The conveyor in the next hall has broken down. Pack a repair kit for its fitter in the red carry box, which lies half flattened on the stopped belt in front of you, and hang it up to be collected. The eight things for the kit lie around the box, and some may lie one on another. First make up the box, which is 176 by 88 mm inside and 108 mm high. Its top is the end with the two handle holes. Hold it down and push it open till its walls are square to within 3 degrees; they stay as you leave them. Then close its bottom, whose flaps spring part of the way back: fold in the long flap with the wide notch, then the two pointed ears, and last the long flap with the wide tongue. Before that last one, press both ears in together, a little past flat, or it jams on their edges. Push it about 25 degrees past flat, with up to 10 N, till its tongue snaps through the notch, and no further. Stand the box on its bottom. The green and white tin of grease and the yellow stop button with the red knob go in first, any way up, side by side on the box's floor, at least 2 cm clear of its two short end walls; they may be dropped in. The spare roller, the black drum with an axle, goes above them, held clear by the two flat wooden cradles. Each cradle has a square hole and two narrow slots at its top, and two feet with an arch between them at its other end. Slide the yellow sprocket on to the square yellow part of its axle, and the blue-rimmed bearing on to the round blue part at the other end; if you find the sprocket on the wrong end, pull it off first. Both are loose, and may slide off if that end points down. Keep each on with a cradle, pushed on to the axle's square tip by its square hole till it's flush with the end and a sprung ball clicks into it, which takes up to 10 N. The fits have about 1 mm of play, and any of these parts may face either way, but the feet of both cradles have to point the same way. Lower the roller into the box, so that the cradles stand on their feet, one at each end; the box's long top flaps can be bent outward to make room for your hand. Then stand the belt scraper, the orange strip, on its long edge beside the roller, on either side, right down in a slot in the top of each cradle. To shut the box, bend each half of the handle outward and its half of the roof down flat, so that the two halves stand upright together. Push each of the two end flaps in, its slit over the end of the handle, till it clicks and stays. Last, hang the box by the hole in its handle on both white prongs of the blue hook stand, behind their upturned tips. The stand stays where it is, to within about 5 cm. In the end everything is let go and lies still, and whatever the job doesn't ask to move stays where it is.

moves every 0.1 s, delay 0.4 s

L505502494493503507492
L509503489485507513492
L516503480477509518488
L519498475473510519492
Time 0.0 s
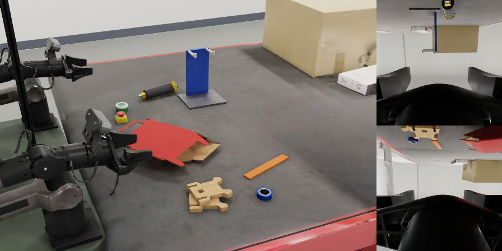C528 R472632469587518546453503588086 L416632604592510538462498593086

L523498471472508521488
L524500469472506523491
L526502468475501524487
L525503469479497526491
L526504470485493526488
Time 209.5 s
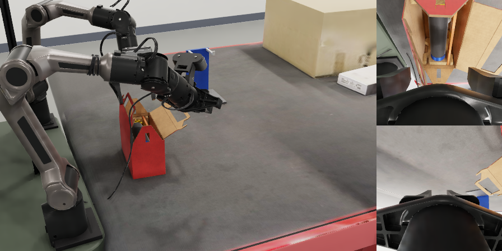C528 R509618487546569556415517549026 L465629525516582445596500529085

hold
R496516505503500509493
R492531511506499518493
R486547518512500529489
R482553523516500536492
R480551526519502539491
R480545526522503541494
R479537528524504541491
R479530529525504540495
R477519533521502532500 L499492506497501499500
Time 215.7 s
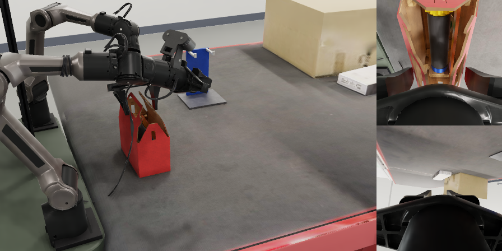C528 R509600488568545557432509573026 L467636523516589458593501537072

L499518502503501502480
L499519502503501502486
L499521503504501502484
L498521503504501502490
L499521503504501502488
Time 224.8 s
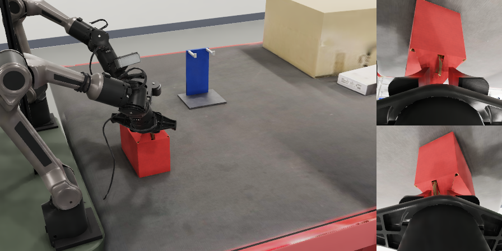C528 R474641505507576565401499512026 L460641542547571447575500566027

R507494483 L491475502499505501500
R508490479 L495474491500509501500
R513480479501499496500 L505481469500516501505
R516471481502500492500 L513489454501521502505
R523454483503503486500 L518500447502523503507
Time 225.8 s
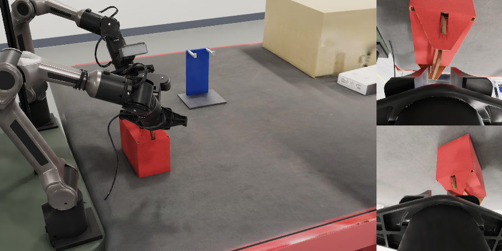C528 R483630495517572567402506518026 L465631531533571438588501548034

R529416480508515477500 L497506498
R529413479509516477500 L497501500
R526418479509515478500 L497497501
R524423479509514479500 L496496501
R517447484507511485500 L496496501
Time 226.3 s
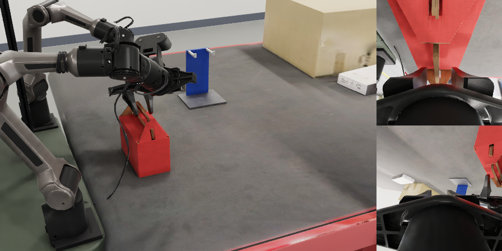C528 R494601488545559567411533531026 L469638522525573436593501537035

R512467489505508490500 L496496501
R509482492503506494500 L497496501
R508485493503505495500 L497495501
R508485493503506495500 L498496501
R508486493503505495500 L499497500
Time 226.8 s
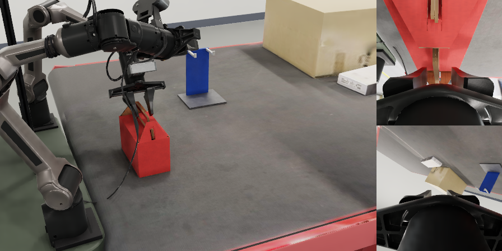C528 R501577483564541564425548545026 L469639522525573436593500537035

R506488495502504496500
R503492497501503497500
R501496498
hold
hold
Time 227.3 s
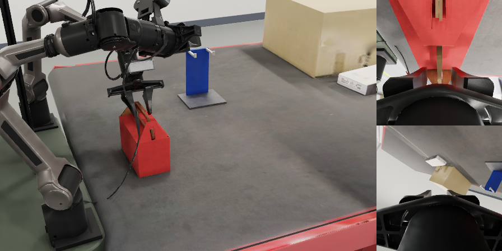C528 R502575482568538563427549548026 L468638522525572435593500536035

hold
hold
hold
hold
hold
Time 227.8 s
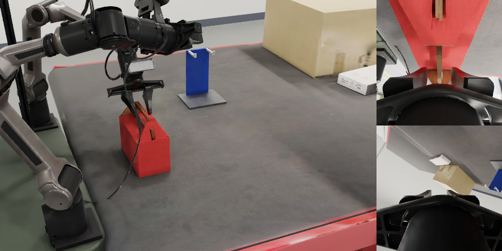C528 R503573481570536562429550550026 L468638522525572435593500536035

L500500500500500500464
L500500500500500500464
L500500500500500500479
hold
hold
hold
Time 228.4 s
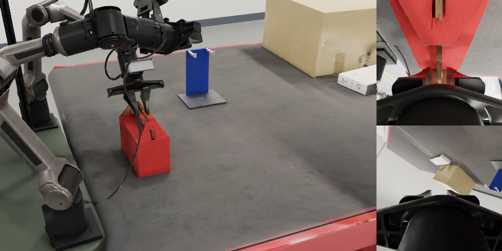C528 R503573481570536562430550550026 L468638522525572435593500536013

L500488499499500499496
L500476499
L500468499
L501463499
L511464508499495498496
L522464516499490497496
L539469534501482498496
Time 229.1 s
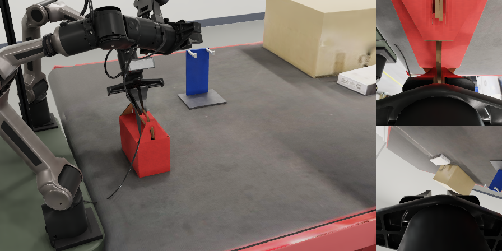C528 R503573481570536562430550550026 L468636522525572435593501537005

L551474547503476499496
L558480559504471500496
L561482565505468500496
L560480568504466499496
L559478570504464497496
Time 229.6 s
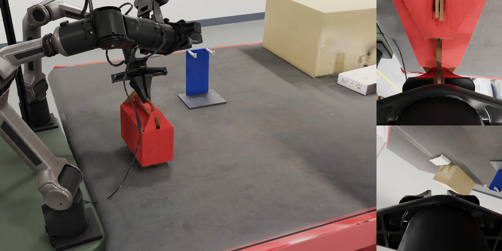C528 R503573481570536562430550550026 L473629527527575440589504545005

L557475572504463495496
L555473575504461493496
L553471578504460491496
L552469580504459488496
L550466583504457485496
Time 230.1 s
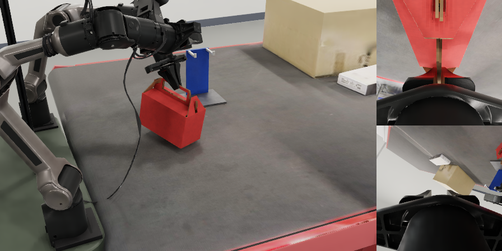C528 R503573481570536562430550550026 L493630549540582460565505576005

L548463584504456482496
L542460583504458478496
L537458581505460476496
L525456569506471478496
L515456559507481481496
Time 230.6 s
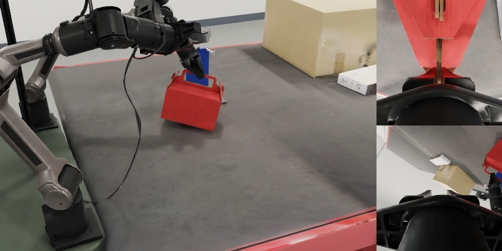C528 R503573481570536562430550550026 L514632579552585493511501599005

L504454549508491484496
L501454545509496485496
L498454544510498485496
L497456545510499486496
L499457538510499487496
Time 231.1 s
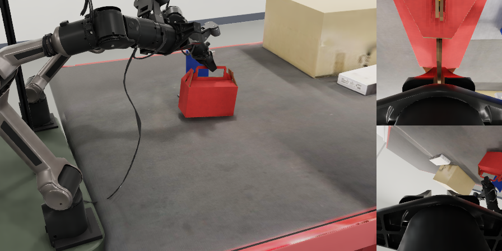C528 R503573481570536562430550550026 L523634601557580516469503595005

L502458532511499488496
L503458529512499489496
L503458529512499489496
L503458529512498489496
L503458529512498489496
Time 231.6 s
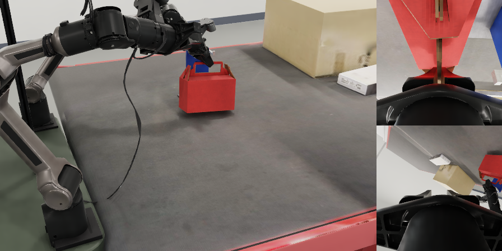C528 R503573481570536562430550550026 L521633608559579515467506594005

L503460526511498489496
L503463523510499490496
L503471517508499492496
L504483500503501495496
L506495486499502497496
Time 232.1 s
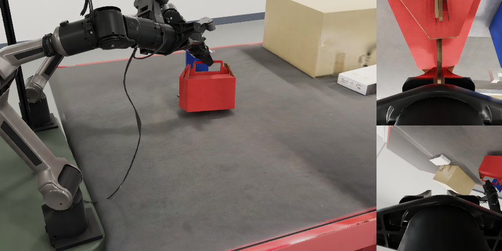C528 R503573481570536562430550550026 L521632609560579516467506594005

L506501480497503499496
L505502484497502499496
L503502491
L501502498
L500502502
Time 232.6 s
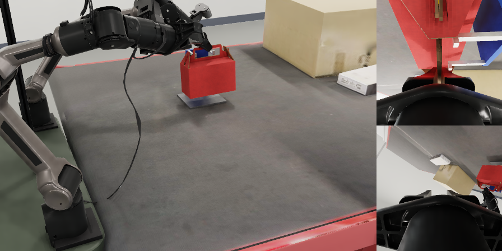C528 R503573481570536562430550550026 L521622619565571526466497594005

L500502502
L500502502
L500502502
L500502502
L500502502
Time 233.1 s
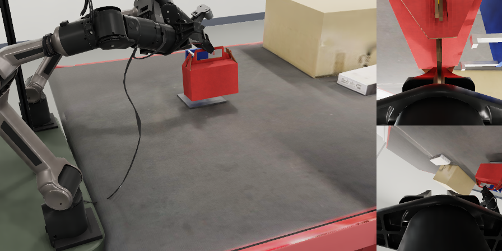C528 R503573481570536562430550550026 L522622615567571524467499594005

L500502502
L499501502
L499501501
hold
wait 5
L500498500
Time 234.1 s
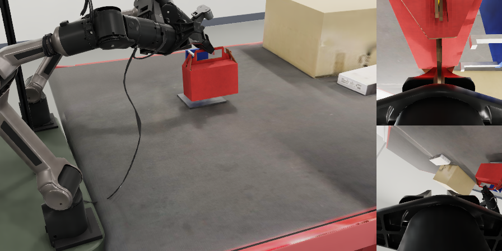C528 R503573481570536562430550550026 L522623616566571524467499594005

L500498500
L500498500
L497499507
L494501513500502499496
L492501518
L493501520
L494501519
L494500516
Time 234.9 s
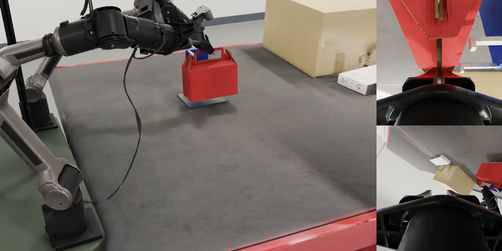C528 R503573481570536562430550550026 L522624616566571523467500594005

L494500514
L495500513
L496500511
L497500508
L499501503
